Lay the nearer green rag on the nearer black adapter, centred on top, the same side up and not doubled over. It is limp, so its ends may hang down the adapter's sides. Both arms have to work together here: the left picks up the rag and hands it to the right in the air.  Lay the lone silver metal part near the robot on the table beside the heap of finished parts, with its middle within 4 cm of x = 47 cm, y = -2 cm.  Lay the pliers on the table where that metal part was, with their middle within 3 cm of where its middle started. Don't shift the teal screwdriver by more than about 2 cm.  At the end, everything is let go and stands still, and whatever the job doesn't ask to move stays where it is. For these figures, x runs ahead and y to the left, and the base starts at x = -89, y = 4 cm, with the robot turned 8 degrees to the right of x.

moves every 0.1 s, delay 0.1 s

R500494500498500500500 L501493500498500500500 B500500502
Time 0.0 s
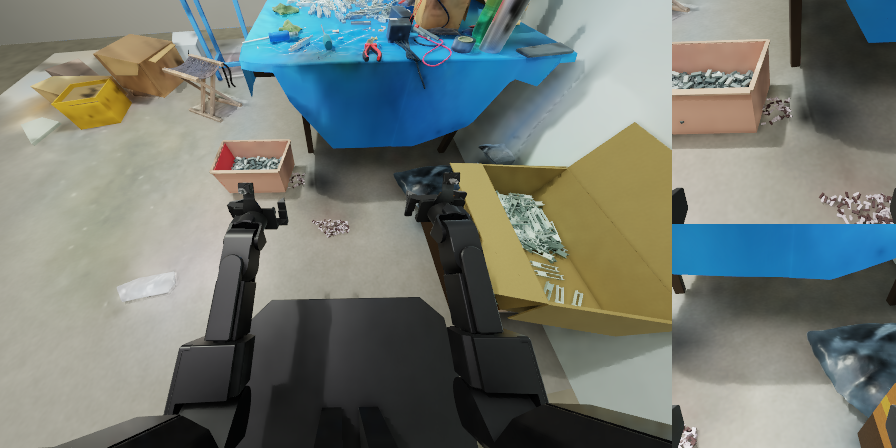C560 R569611339499536593600496502099e581610219 L452615336499538592600503500099e442610216

R498489499496499500500 L504486499497501500500
R497468501495497500500 L507464500496501500500
R497452502493496499500 L509446501494501500500
R499438504494496498500 L512428504496502500500
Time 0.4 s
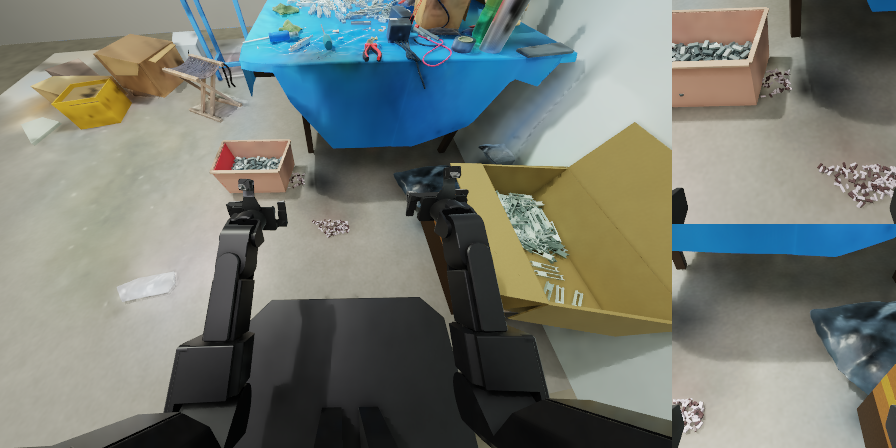C560 R568606337498550587600496505099e583609225 L453611333498553585600503500099e442610220

R497435503494496499500 L514426503496503500500
R497436503494496499500 L515428502495503500500
R498438502493495499500 L515431501494503500500
R499438503493495499500 L515447502495503500500
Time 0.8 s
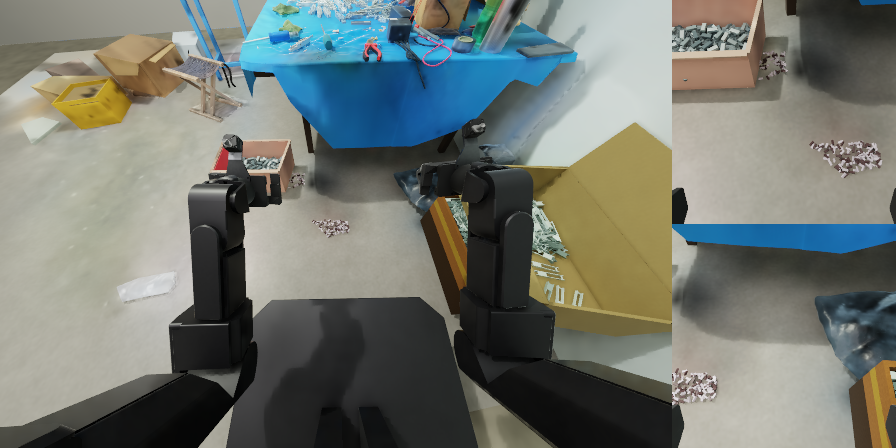C560 R567584337493563577599497511099e589606241 L456588333499567574600503498099e439608237

R500460503497498499500 L512464502
R500483502501497495500e522480508 L507483500e503490506
R495505497e498493488 L496489498501503509500e524497491
R493506496497499502500e497493490 L508488497500497491500e504490500
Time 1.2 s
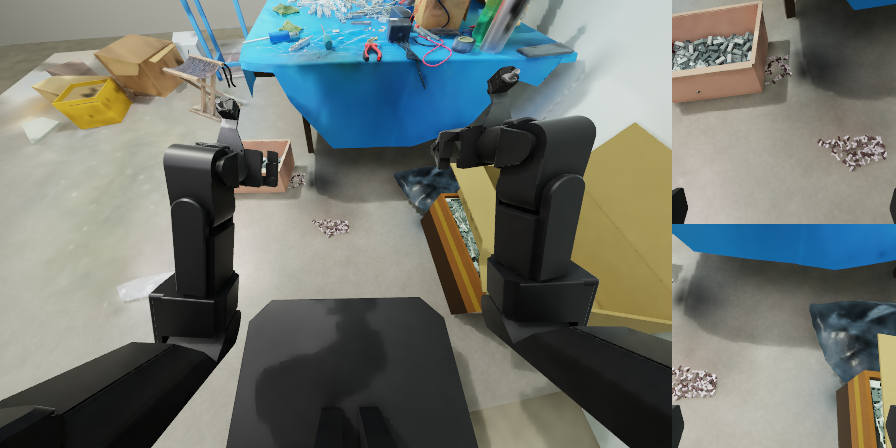C560 R567574338492564577599495514099e604595255 L458579334500566575600503497099e428600251

R498476499493499500500e572431532 L498472492493499501500e326341584
R498476499494498499500 L499468497495503506500
R509453501495495488500e590382555 L499448497493503508500e374294615
R492446500491496500500e568364561 L499445490487502508500e421276604
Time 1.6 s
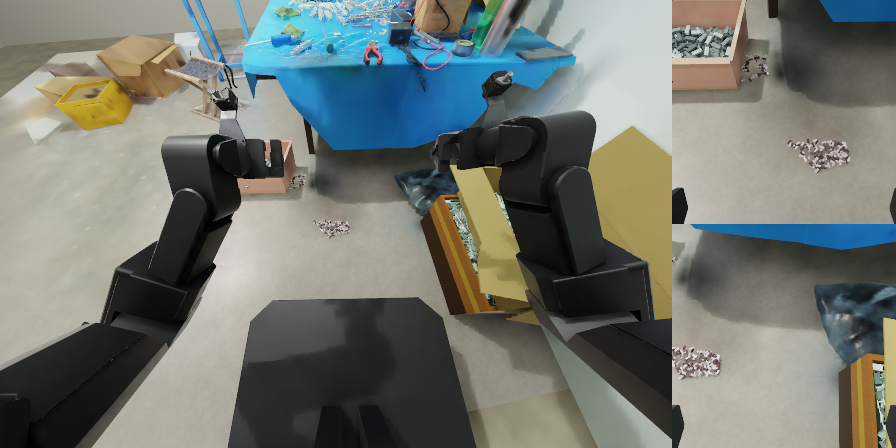C561 R561569337487570570599503515099e616574262 L459571335507567573600496494099e406578265

R505442497489494490500e560348552 L494443485481499508500e455284580
R511436500490497492500e533367531 L481434485479495510500e473295553
R503442500491496495500 L476423488481493511500e488318525
R498450500489495496500 L481420490484494509500e499347504
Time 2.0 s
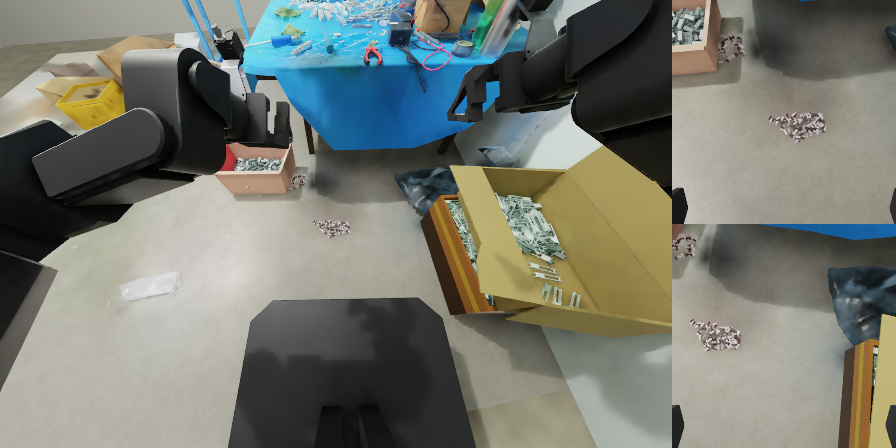C561 R560546336487582556597499523099e630528279 L464555332509583556599496489099e394529286

R501452503489498497500e498423501 L491421494488496506500e505382491
R507448506492500497500 L498428502494498504500e508416485
R507463506494501498500 L502459504495499502500
R505478505496501499500 L504478504497499502500
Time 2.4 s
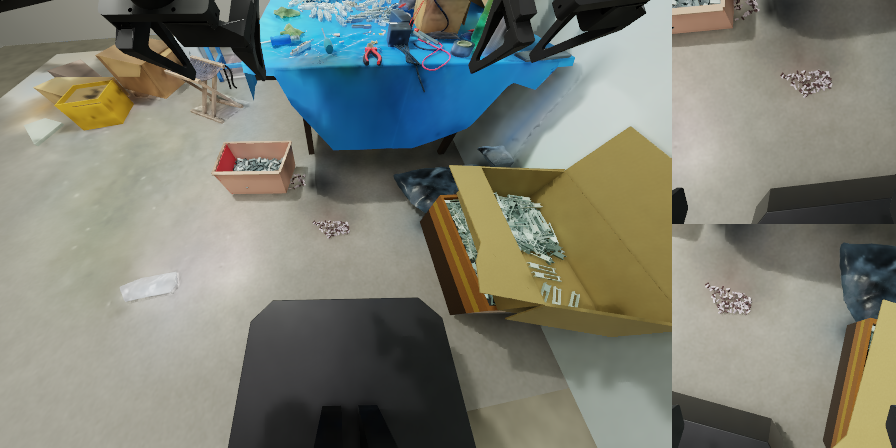C561 R560528336488589544596499528099e630505280 L462529330504590544600499492099e394493284

R502493503497500499500 L503492501497500501500
R501497503 L502494503
R500499502 L501498502
L502499501
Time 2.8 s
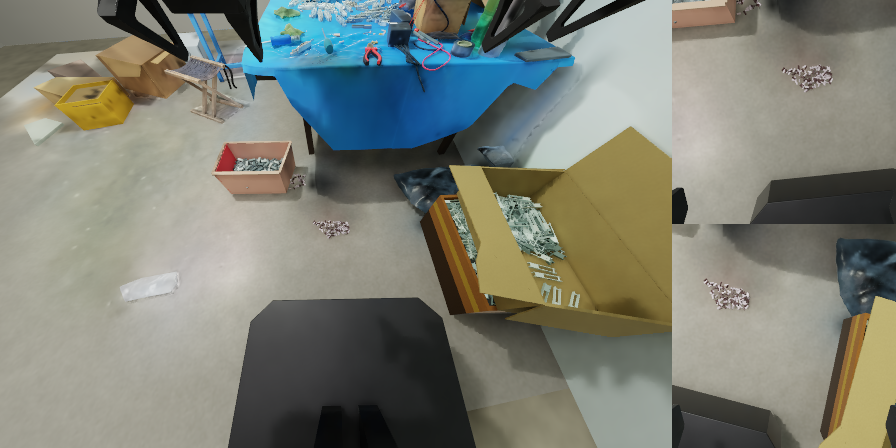C561 R560527336488590542596499528099e629500279 L462528330504591541600499492099e396489284

L502499501
L502499501
hold
hold
hold
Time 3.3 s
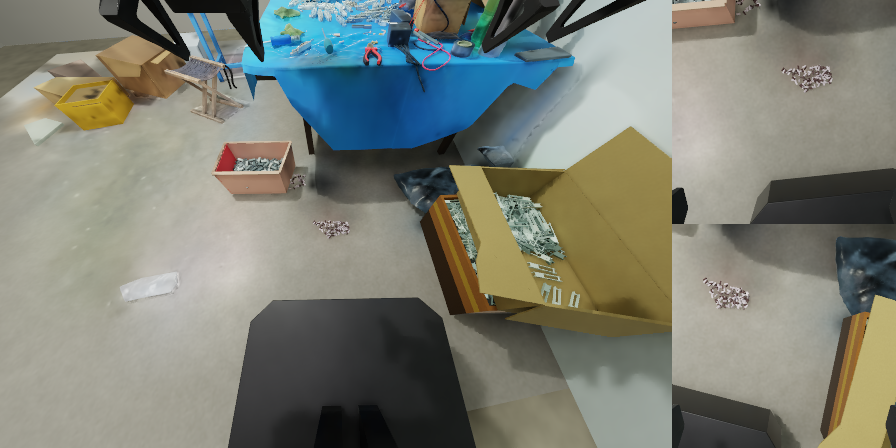C561 R561527337489590542596499528099e629500279 L463528330504591541600499492099e396489285

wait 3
B505500500
B510501500
B515501500
B519502500
B521502500
B522502500
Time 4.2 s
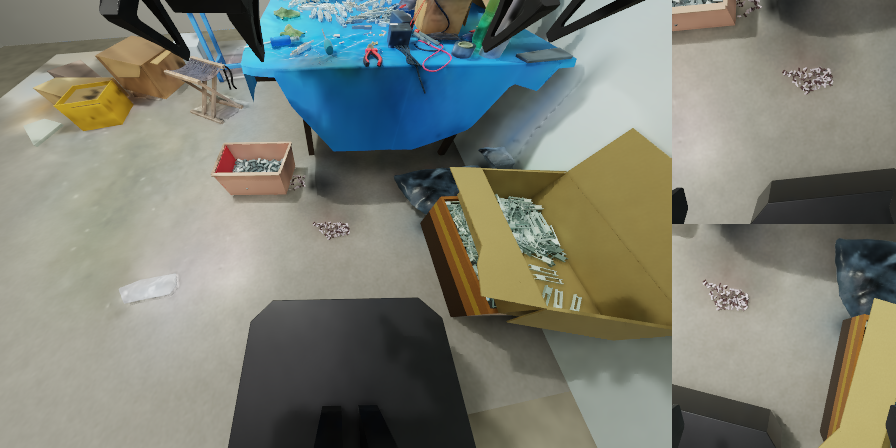C561 R560524332489590542597499526099e627496274 L462524327504591541600500491099e394485283

B522502500
B521502499
B521502500
B521503500
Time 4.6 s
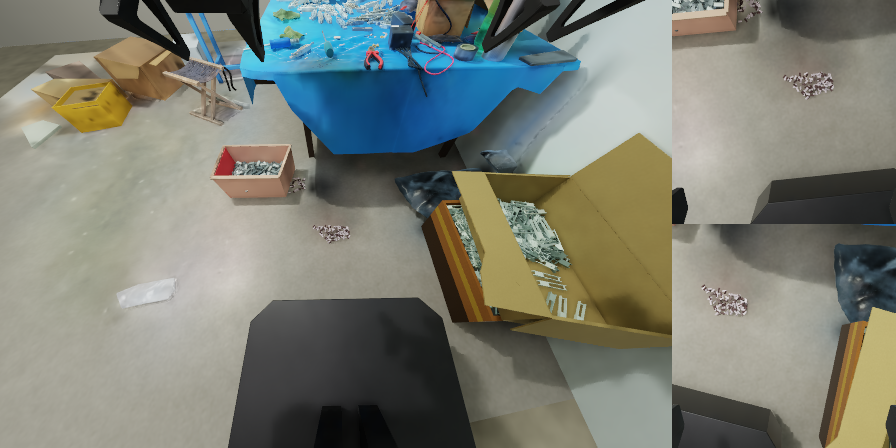C561 R560526337489590542596499527099e628499279 L462527331504591541600500492099e395488285

B521503500
B521503500
B521503500
B521502500
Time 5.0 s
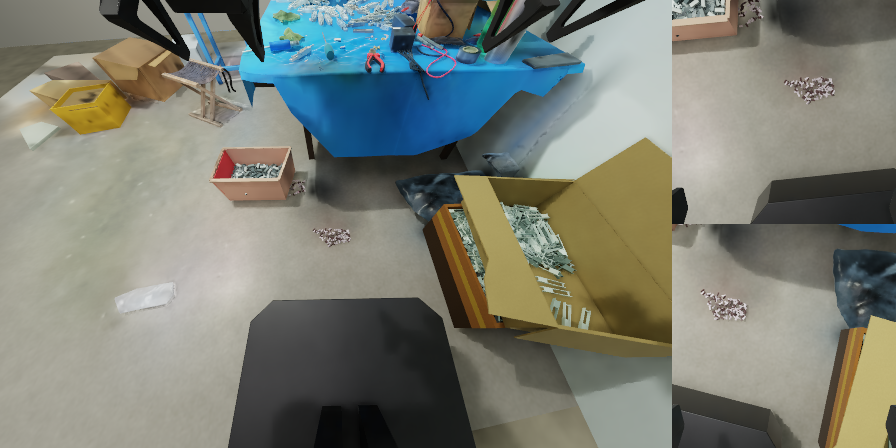C561 R564526339489590542597499526099e631499280 L466527333504591541600500491099e398488289

B521502499
B521502499
B521503500
B522503500
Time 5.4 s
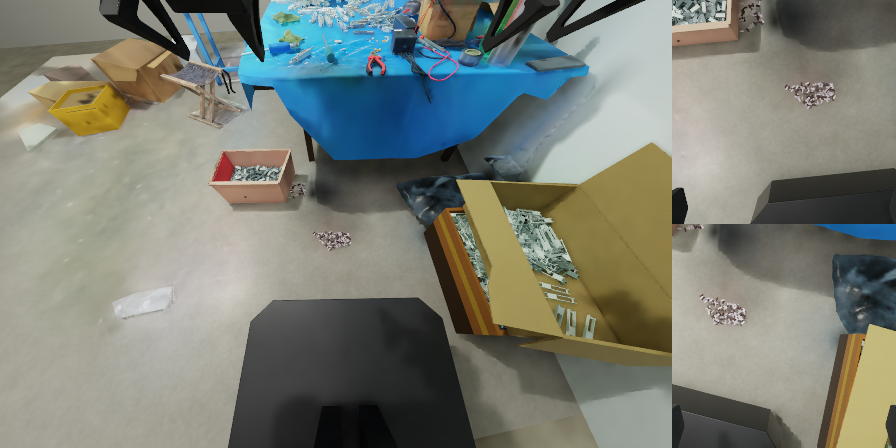C560 R561527336489590542596499527099e629499278 L463527329504591541600500492099e396488284

B522503500
B522503500
B521502500
B521502500
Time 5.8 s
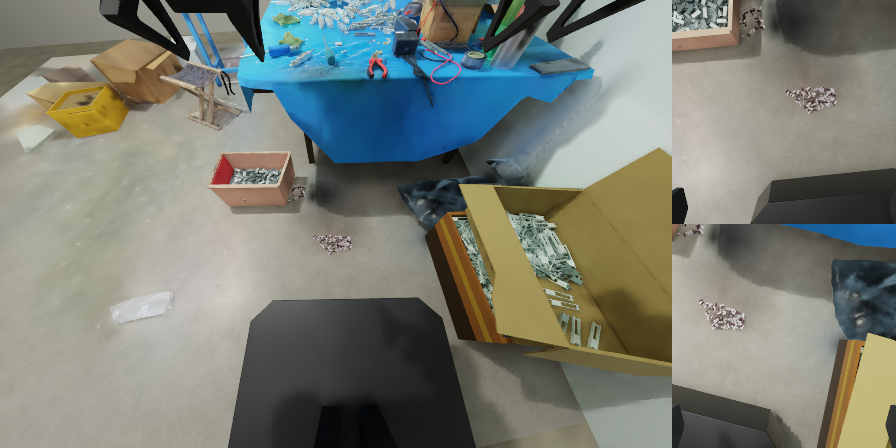C561 R561529331489590542596499527099e629501272 L463529324504591541600500492099e396490279

B521502500
B521503500
B521503500
B521503499
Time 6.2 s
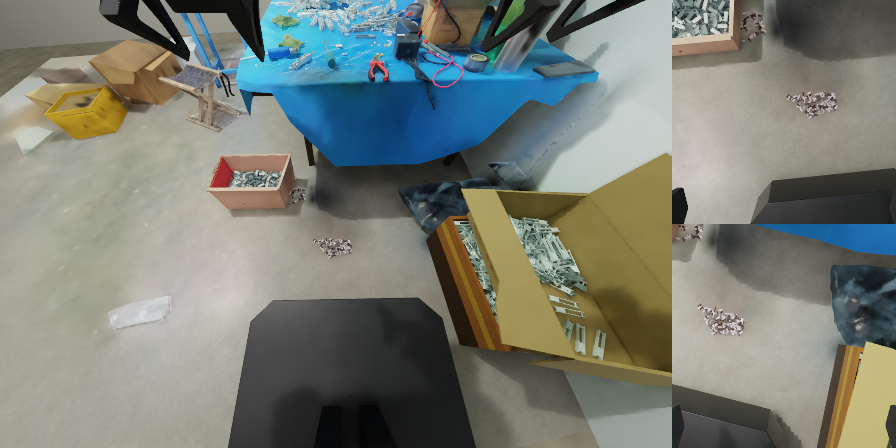C561 R563524335489590542596499527099e631497277 L465525328504591541600500492099e398486283

B521503499
B521502500
B521502500
B521502500
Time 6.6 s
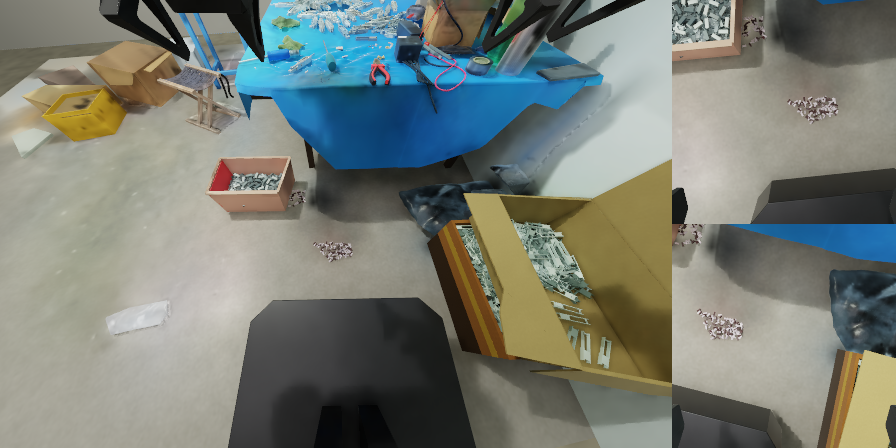C561 R561527335489590542596499527099e629499276 L463527329504591541600500491099e395488284

B521502500
B521503500
B521503500
B521503499
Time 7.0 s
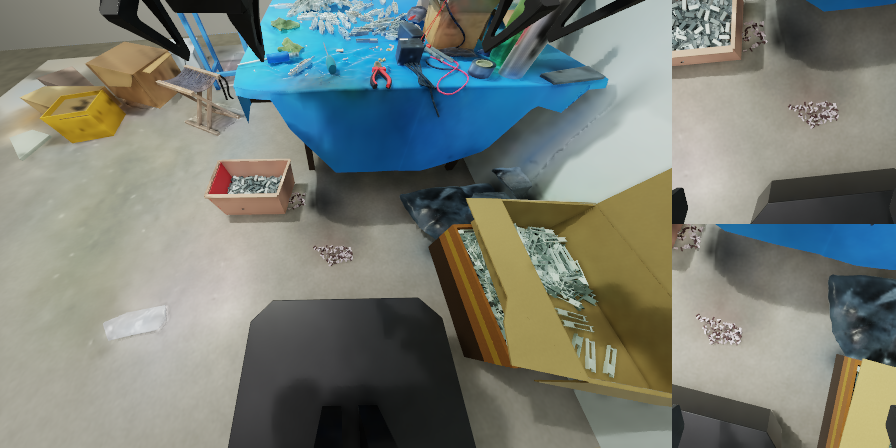C561 R559523332489590542596499527099e627496274 L461524326504591541600500491099e394485281

B522503499
B522502500
B522502500
B522502500
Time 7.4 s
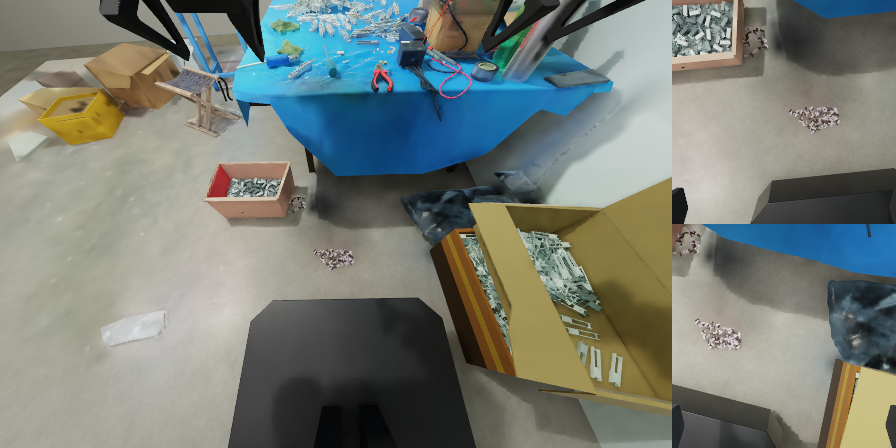C561 R560526335489590542596499527099e628498277 L462526329504591541600500492099e395487283

B521503500
B521503500
B521503499
B521503499
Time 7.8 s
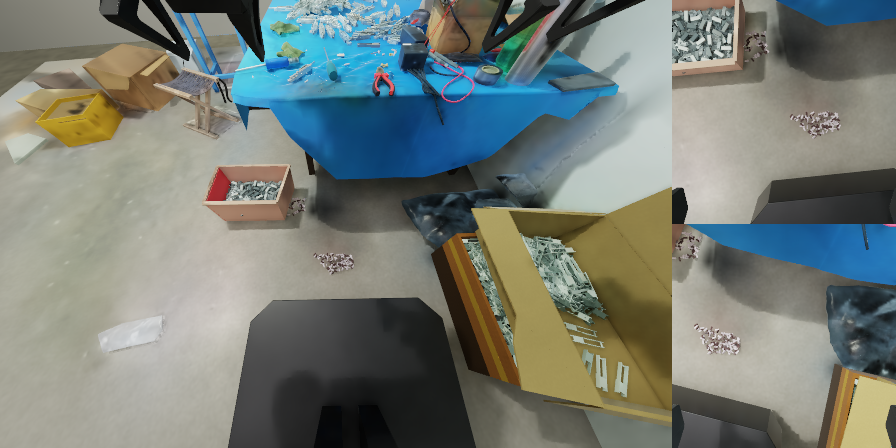C561 R562528337489590542596499527099e631501278 L465529330504591541600500491099e397490285

B521502500
B521502500
B521502500
B521503500
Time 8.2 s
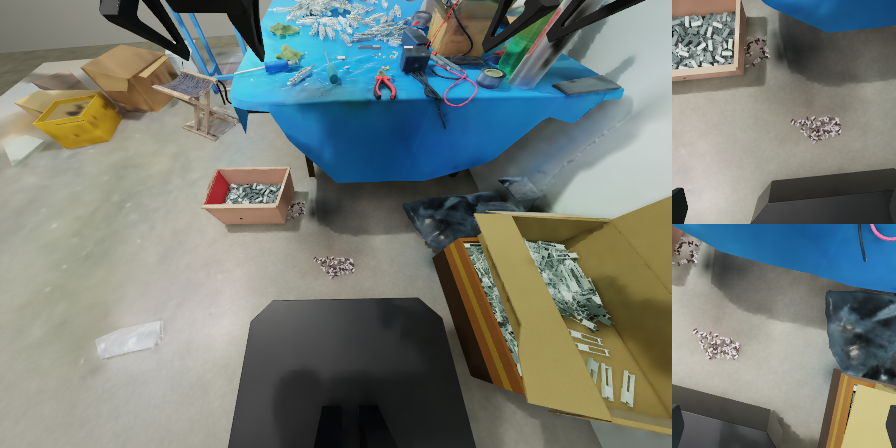C561 R562529333489590542596499527099e630501274 L464529327504591541600500491099e397490282

B521503500
B521503499
B521503499
B521502500
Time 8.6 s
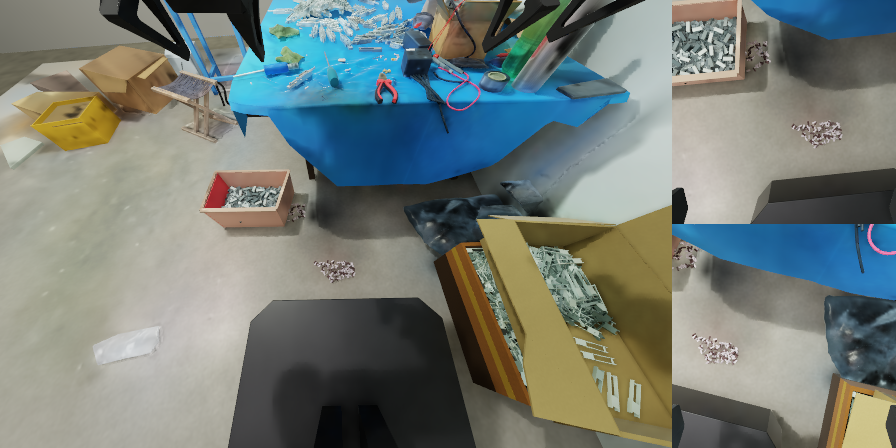C560 R563526337489590542597499526099e630498278 L465526332504591541600500490099e397487288

B521502500
B521502500
B521502500
B522503500
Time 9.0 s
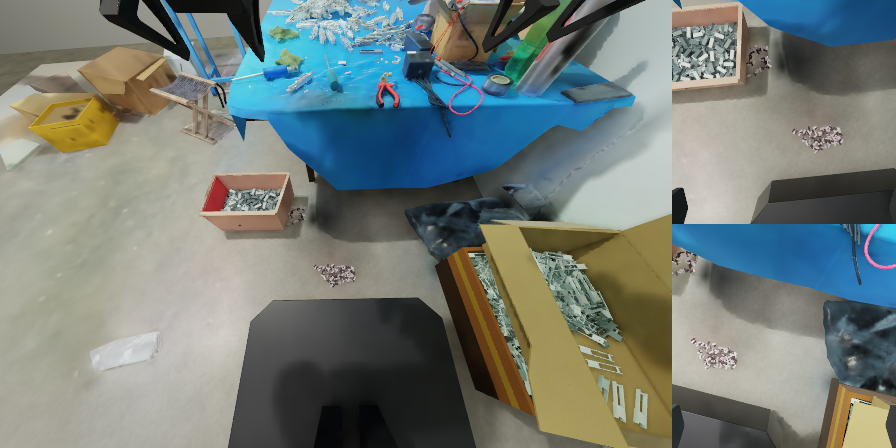C561 R561532336489590542596499528099e629504278 L463532329504591541600500492099e396493284

B522503500
B522503499
B521503499
B521502500
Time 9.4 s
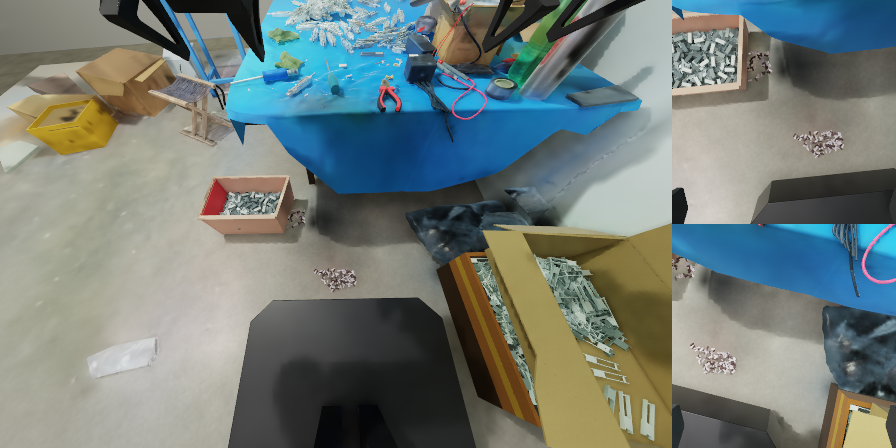C561 R560529337489590542596499527099e628502278 L462530331504591541600500491099e395491286

B521502500
B521502500
B521503500
B521503500
